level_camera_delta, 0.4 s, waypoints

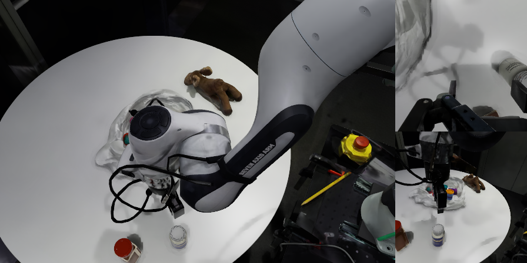R -75 745 281, 1 100 0, 49 -1 -87, 71. Camera 866, 0 84 55, 100 0 0

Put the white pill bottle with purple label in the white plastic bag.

R523505424500500500501
